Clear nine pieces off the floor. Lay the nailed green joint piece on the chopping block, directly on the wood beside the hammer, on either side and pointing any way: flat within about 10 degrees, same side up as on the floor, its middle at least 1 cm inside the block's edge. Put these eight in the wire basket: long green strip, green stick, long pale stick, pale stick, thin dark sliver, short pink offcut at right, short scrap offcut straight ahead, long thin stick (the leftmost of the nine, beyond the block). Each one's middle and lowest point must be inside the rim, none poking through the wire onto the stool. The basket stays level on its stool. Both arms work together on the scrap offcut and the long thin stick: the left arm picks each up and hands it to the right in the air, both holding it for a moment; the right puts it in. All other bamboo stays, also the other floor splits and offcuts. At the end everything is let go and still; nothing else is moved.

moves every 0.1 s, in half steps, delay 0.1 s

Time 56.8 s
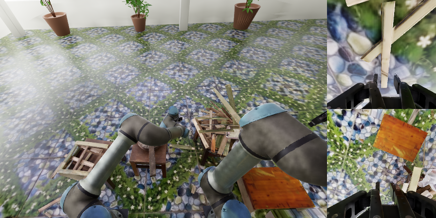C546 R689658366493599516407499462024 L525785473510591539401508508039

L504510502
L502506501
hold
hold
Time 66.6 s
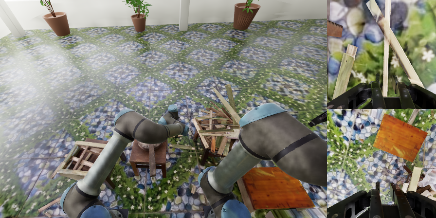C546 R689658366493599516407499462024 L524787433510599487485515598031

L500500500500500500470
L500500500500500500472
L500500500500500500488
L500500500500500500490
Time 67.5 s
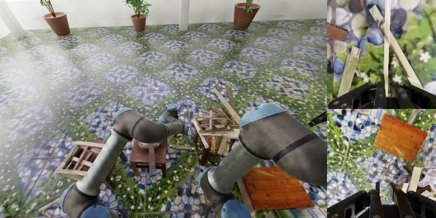C546 R689658366493599516407499462024 L522781432510599487485515598011

L479382497503498499490
L483364499
L494344499503496497490
L500336500503496497490
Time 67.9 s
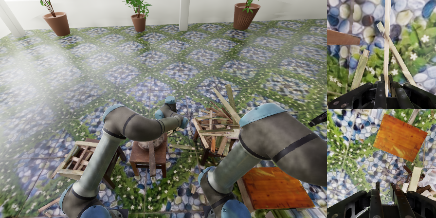C546 R689658366493599516407499462024 L519760432511599488484514598011

L514332498505494498490
L524332495505494498490
L542340494507494499490
L548346491507496499490
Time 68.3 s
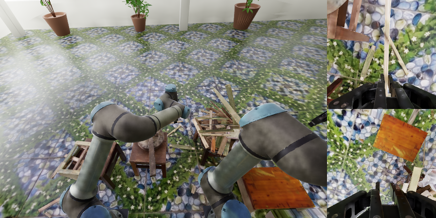C546 R689658366493599516407499462024 L522731431513599491481512597011

L554368487505496498490
L553386484505496498490
L554410482
L555422480
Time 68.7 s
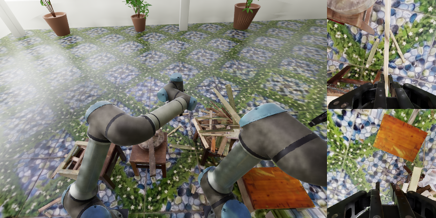C546 R689658366493599516407499462024 L531709429514599494478509597011

L564428478504502500490
L574426471
L600420461506506501490
L617416453504508502490
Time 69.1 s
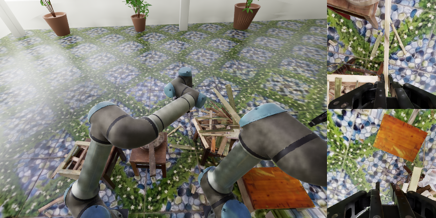C546 R689658366493599516407499462024 L543696425514599497479506598011

L635424446505510502490
L639436443505510502490
L645450439505512504490
L647460438505514504490
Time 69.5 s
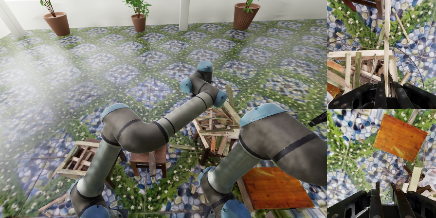C546 R689658366493599516407499462024 L567682415513599499485503599011

L647488440504514506490
L644508441505514504490
L621552453502512505490
L598580460500510504490
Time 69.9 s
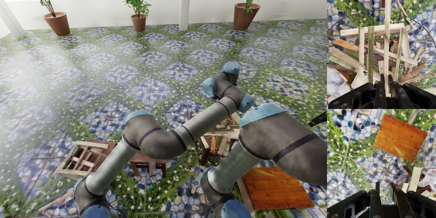C546 R689658366493599516407499462024 L590680406510599500493500600011

L558604478498506504490
L537602486
L513586495
L506568496
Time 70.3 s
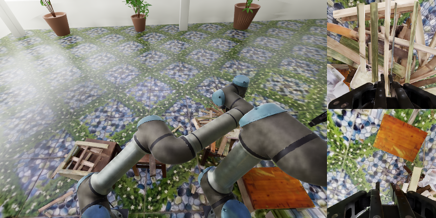C546 R689658366493599516407499462024 L604697401509600500497500600011

L501550498
L498544499
L500522500502500501515
L500510500501500503515
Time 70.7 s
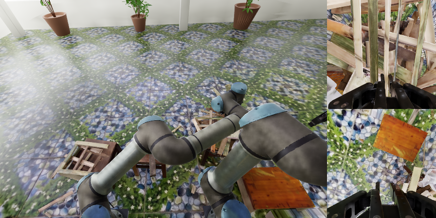C546 R689658366493599516407499462024 L605706401508600500497500600011

L500498500499500502515
L500498500500500500505
L499500497
hold
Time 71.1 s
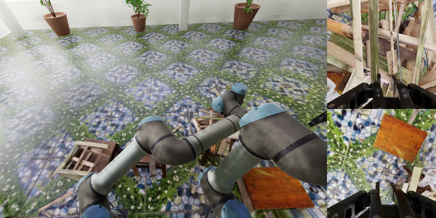C546 R689658366493599516407499462024 L605707401508600500497500600026

L500494500
hold
hold
hold
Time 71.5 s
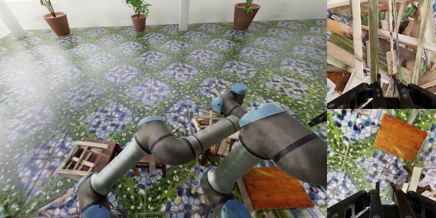C546 R689658366493599516407499462024 L605707401508600501497500600026

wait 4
L498468499
L498434499
L488392501
L479376502501498498500
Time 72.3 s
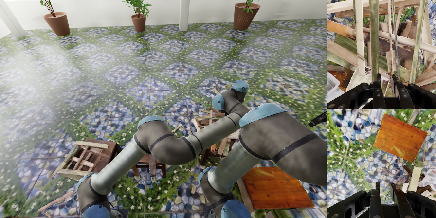C546 R689658366493599516407499462024 L604700400508600500497500600026

L452376509502498496500
L435382513502496495500
L400420528501494494500
L379450536500490496500
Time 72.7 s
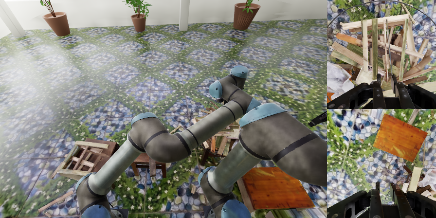C546 R689658366493599516407499462024 L596679402510599502496499600026

L359498547496490498506
L358520549496488500506
L361554552494488504508
L364562551494488504500
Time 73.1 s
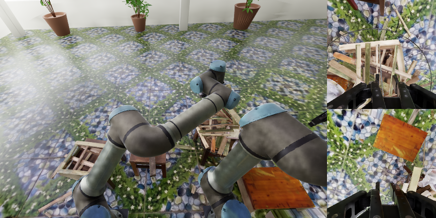C546 R689658366493599516407499462024 L572679410511599500489501599032

L373576551496488505500
L375582550494488504500
L387592548496486505500
L392596546495486507500
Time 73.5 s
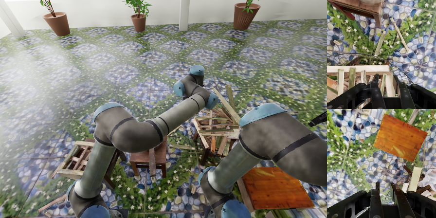C546 R689658366493599516407499462024 L549692419508600498481504598034

L405606541495482507505
L412612540495482507505
L419624539497478507507
L421632540496478509500
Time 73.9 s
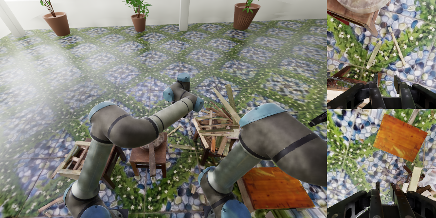C546 R689658366493599516407499462024 L532711427505600495471506595039

L426640539496474509500
L431644537496474509500
L436648535498474510500
L438648536498474510500
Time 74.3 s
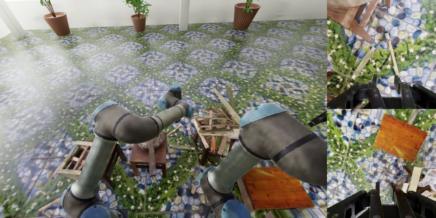C546 R689658366493599516407499462024 L519735434501600494456506590041

L441648535498474510500
L443646534497472512500
L453630532500476511500
L459616528500478511500
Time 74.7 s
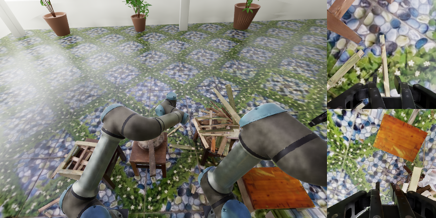C546 R689658366493599516407499462024 L510758439496600492444504582041

L469590521501484507500
L476572516499488506500
L485538509500494504500
L494518504
